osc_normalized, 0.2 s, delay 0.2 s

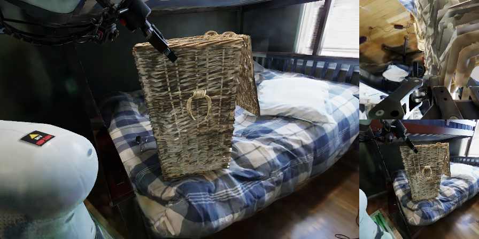R 413 64 504, 49 -35 -80, 69 72 10, 21. Camera 19 -300 573, 65 60 -46, 63 -77 -10

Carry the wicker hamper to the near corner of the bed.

[0.010, 0.007, 0.048, 0.010, -0.021, 0.003, -0.40]
